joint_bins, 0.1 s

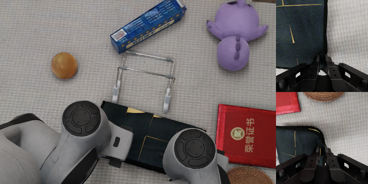R joints 8 -10 19 -166 8 157 72, 312 -104 86, 0 0 -100, -99 12 0, 9. L joints -9 2 -15 -161 1 163 29, 341 97 53, 0 0 -100, -99 15 0, 9. Camera 183 -29 1103, 29 4 -96, 15 -99 0

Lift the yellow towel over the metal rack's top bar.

128 127 128 128 128 126 128 1 128 126 128 128 126 126 130 1
